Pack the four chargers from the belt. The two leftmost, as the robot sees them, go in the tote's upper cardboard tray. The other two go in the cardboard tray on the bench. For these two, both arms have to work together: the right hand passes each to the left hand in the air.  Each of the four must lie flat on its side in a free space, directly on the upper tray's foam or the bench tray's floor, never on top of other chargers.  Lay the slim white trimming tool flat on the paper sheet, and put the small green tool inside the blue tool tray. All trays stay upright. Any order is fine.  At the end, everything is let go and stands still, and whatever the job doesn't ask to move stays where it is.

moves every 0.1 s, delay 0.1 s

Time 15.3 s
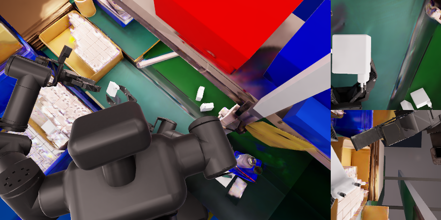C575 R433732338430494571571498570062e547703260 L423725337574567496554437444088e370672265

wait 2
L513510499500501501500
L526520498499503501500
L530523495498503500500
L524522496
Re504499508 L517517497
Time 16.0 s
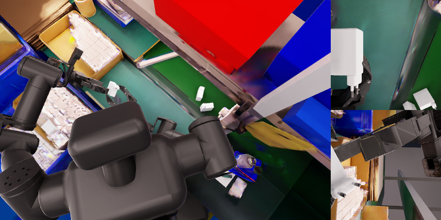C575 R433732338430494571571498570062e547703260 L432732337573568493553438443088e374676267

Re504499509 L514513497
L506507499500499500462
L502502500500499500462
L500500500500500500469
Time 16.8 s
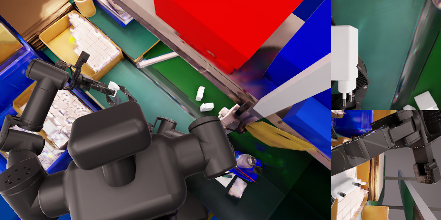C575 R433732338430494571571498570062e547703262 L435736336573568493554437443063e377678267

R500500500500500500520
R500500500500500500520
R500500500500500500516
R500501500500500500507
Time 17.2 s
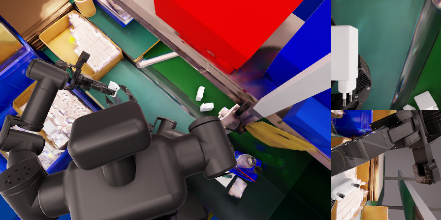C575 R433732338430494571571498570080e547703262 L436736336573568493554437443063e377678267

hold
hold
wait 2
R509501491
R518502482
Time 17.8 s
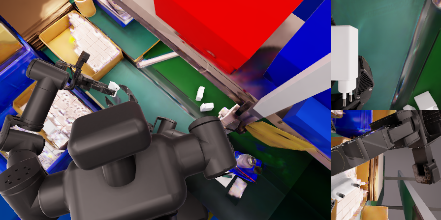C575 R434731338430494571571498570081e548703261 L436736336573568493554437443063e377678267

R531505475498502499500 L487499507
R538506474497505499500 L474498515500500501490e490481510
R546507490493514500500 L452500508501500507490e479476502
R551508508490522500500 L438501497502501511490
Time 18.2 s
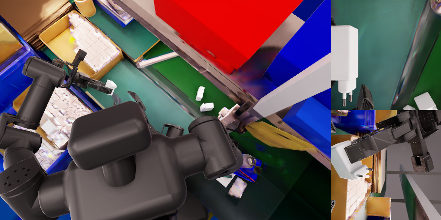C575 R446733331435496576576499565081e556700255 L429735338572569493554438443063e374675268

R551507514488525500469 L435504486502502512490
R550507513488526501469 L437506482502502512490
R549506510489525502476 L438507481502502513490
R549506507489525502491 L438508481502502513490
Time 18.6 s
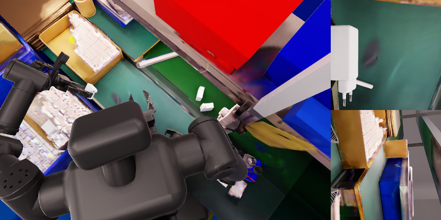C575 R470736337469511595595509530052e558698244 L400738332557582493564451440063e363666260

R551506503489525502500e492496474 L439509482502502513490
R550506500489525503500 L438510483501501513490
R552507496489526503500 L438511484501501513490
R552505493489526503500 L437512485502501513490
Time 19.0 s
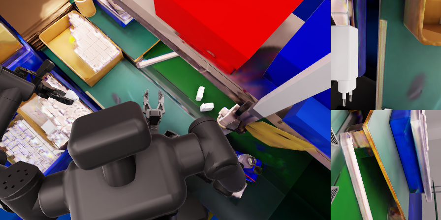C575 R491739338505526596599514491050e555697235 L376742325541591494570465437063e356661252

R551505488489525503500e495498489 L435513486502501513490
R551504486490525502500e496498493 L436514486501501513490
R549503483491525502500 L436515485501500513490
R549504480491526502500 L436515485502500513490
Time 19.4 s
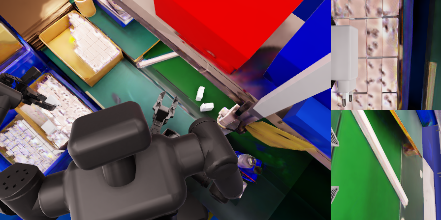C575 R509740334534539586590513458050e552696230 L353747321525597496573479435063e353658247

R549505476491526502500 L436515484502500514490
R549505475491526501500 L437515483502500514490
R550507473491526501500 L447512484501500511490
R550508473491526501500 L455510485501499509490
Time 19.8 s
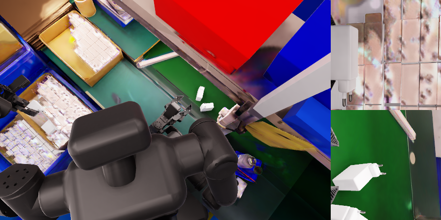C575 R532743323564551558564506424050e546695225 L326753314504600500575497434063e352657242

R544514483493520500500 L475506491501499505490
R537519494496512499500 L491502494
R522513499499506499500
R508504501
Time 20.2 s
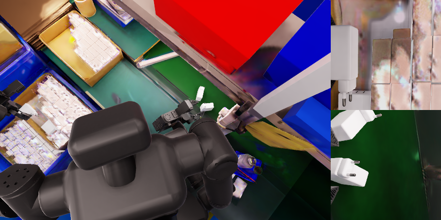C575 R546749318574554540548500412050e542695224 L320754312500600501576501435063e352656241

hold
hold
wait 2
L500516502
L501532503
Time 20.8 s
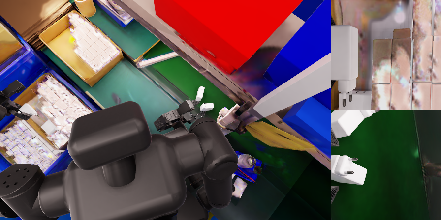C575 R546749318574554540547500412050e542696225 L319756313499600501576502435063e353658242

R507510505498501504500 L503539501
R514521509496502507500 L502536498
R517519510497502504500 L500528498
R515514507 L501522498
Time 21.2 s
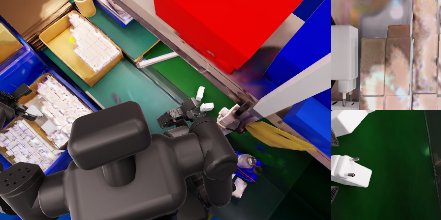C575 R550755321571560536545500411050e544696227 L320769313500600501576501435063e356664247

R510511505e512502509 L501518499
R509510504e513502510 L501516499
R505505503500499499464 L501509499499500500514
R501502501500499499464 L501503499499500500511
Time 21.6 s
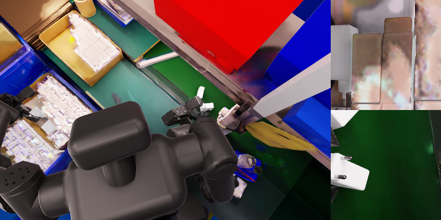C575 R554759323571560536545500411042e546697230 L320775313500600501576501435064e359667250

R499500500500499500473 L501501499499501500508
R499500500500500500489
R500500500500500500489
R500500500500500500489
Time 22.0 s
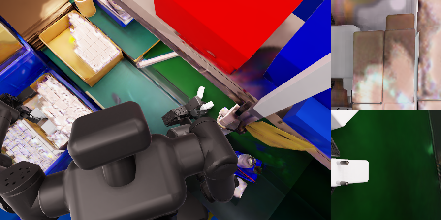C575 R553759323571560536546500411026e546697230 L319775313499600500575500434072e359667250

hold
R497490500 L500484500
R495479499 L500467500
R483476499503494500490 L509452505501498497500
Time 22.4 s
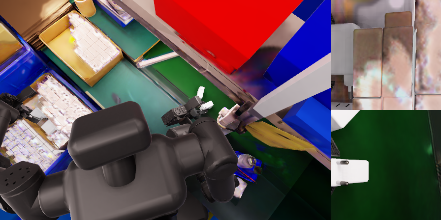C575 R553757323571560536545500411026e547697229 L320772312500600499575499434072e357665249

R471478497506489500490 L520446508502497494500
R457488497507483501490 L541457514503495488517
R450494501508479501490 L556471516503493483517
R447497505507478500490 L565481517503493481513
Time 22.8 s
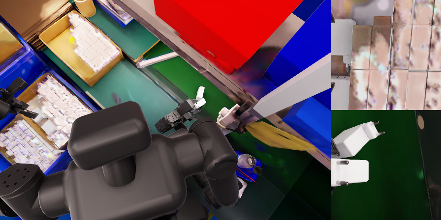C575 R537749324560555558564510424026e549694226 L335753316517599502580488441083e353658243

R448498508507478500490 L564485516503492481505
R448496513507477501490 L566487515503492480500
R449493517507477501490 L566488515504492480500e506516496
R449490520508478501490 L565488514504492480500e508519494
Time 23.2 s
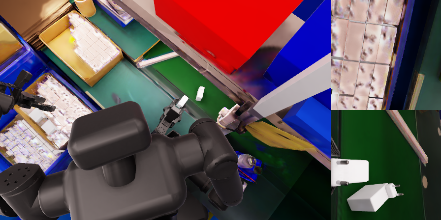C575 R515747328537549579585517450026e553694227 L362747323543590511580468450088e354661242

R449489521508478501490 L567489513504492480500
R449488523508478501490e513507527 L565488512504491480500
R449486524508477501490e513507531 L566488511504491480500
R448485523509477501490 L565488510504491480500
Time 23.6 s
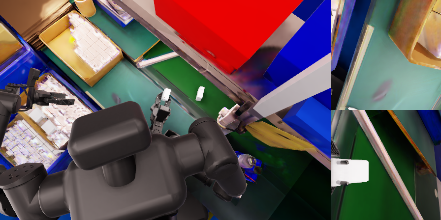C575 R493742337508540591596523482026e556696236 L389741330565573523574448457088e358669240

R449486521510478501490 L566487510504491479500
R450488519511479502490 L565486510504491479500
R451489517511479502490 L565486509504490479500
R452491512511480503490 L565485508505490479500
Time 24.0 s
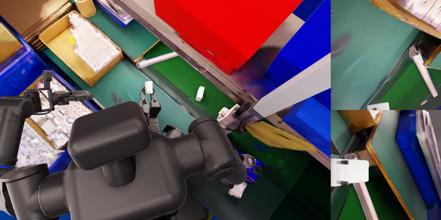C575 R472738344477526594595527516026e557699246 L416735335579549537561430462088e367681235

R453493509512481503490 L565485507505489478500
R460497506511484502490 L555487506504491481500
R466498504509487502490 L545490504503492484500
R481498503505493502490 L523494503502495492500e523515490
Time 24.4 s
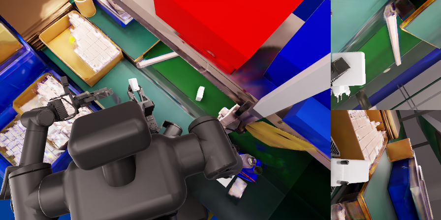C575 R455736346453511588587526543026e555701253 L439730339583524551546419464088e379692229

R494498502 L508499498
L498499500
hold
hold
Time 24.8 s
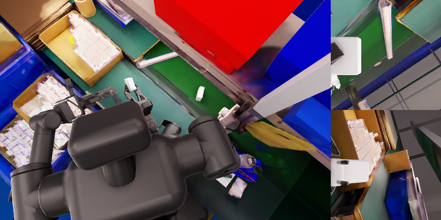C575 R454736346452509587586526544026e553701255 L441729339583522552544418464088e383695228

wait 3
L513501505
L525502510500501499500
L531503513
L527506515
L521505513
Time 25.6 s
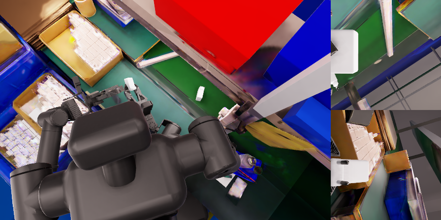C575 R453736346452509587586526544026e553701255 L451731343583521551543417464088e388698232

L517504511
L513504509
L511503507
Re502500505 L506502505500500500462
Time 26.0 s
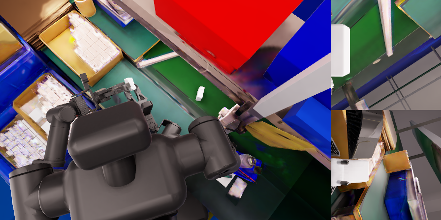C575 R453736346452509587586526544026e553701255 L457732347583521551543417464088e392700235

Re503500505 L502501503500500500462
L500501501500500500469
L500501500500500500486
L501500500500500500489
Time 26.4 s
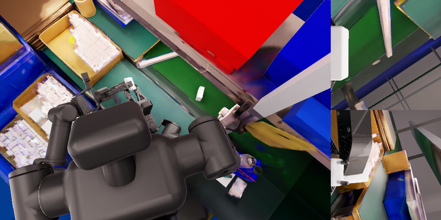C575 R453735346452509587586526545026e553701256 L457733347583521551543418464063e392700236

L501500500500500500489
L501500500500500500489
R500501500500500500520
R500501500500500500520
R500500500500500500516
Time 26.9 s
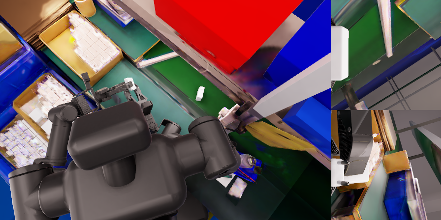C575 R453736346452509587586526545039e554701256 L458733347583521551543417464063e392700236

R500499500500500500506
hold
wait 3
R506499490
R512498479
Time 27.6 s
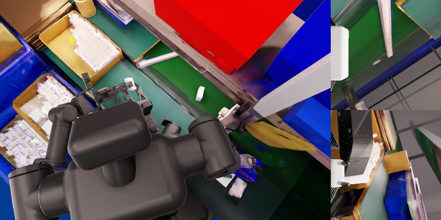C575 R454735345452509587586526544044e555701255 L458733347583521551543417464063e392699238

R518499468 L490501513500501502490
R522499462499501499500 L481502526499502504490
R539503469495506497500 L467500530499506514490
R554506476492511495500 L458498526499510522490
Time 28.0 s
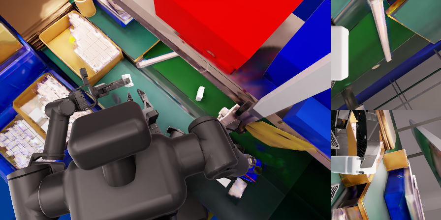C575 R464734333455512589588526541044e563696248 L451734354583529547549421463063e388695246

R562508487491514494507e527478473 L453494522499511525490
R562509491490515494507e523478475 L455495517498511526490
R564510494489516493506 L457495514498512526490
R564509495490515493500 L456495514498512526490
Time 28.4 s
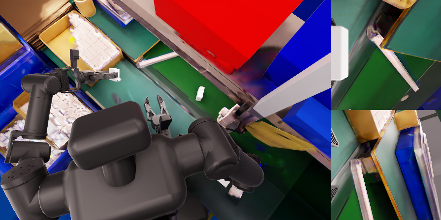C575 R490738330478528593596521517050e574688241 L433733360574559532567441455063e378682263

R563507495490515493500 L455496513498511526490
R562508494490515493500 L455497512497511526490
R561506493491515494500e515479486 L454498512497510527490
R562506492491515493500e513479486 L453498513497510527490
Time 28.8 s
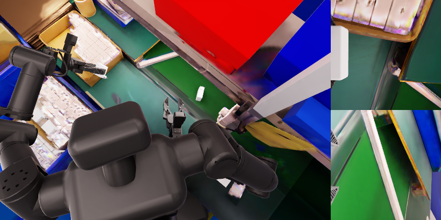C575 R516741329501541591599512493051e582680237 L415733365551584519577466446063e375665277

R564508493491515493500 L455499513496510526490
R561509497492514493500 L454501514497510527490
R544515507494509495500 L457503512497509527490
R528519516497505497500 L459504511497508526490
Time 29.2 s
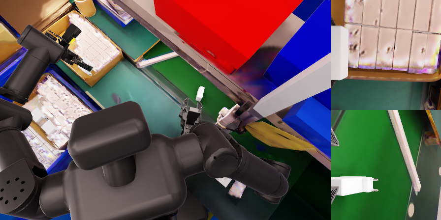C575 R539746328522551583596502473051e585675235 L398733370518598509576492436063e379653288

R513512513e495506501 L476502506498504515490
R504503506 L490500501499501505490
L496500500
L497500500
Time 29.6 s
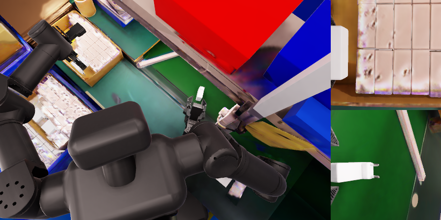C575 R542749331525551582596500471051e585676236 L392734371506600507574500432063e383649292

L497500500
L498500500
L498500499
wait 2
L499519500
L499537500
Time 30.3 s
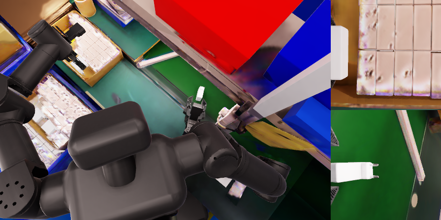C575 R542749331524551582596500471051e585676236 L391735372505600508574501432063e384651292

R504511509498501501500 L501548496
R508521517497502501500 L502548497
R508518521 L501539498
R505514518 L500532497
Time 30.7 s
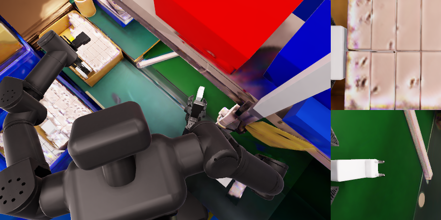C575 R544755336525554580595500470051e583678238 L392753371506600507574501432063e390658293

R504511514 L500524498
R503509511 L501520498
R501505507500501500463 L501511499500500500514
R500501503500501500463 L500504499500500500511
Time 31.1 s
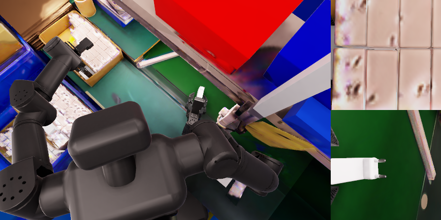C575 R545759340526554580595500470043e582681240 L391761371505600507574501432064e394661293

R500499502500500500472 L500501500500500500508
R500500501500500500489
R500499501500500500489
R500499501500500500489
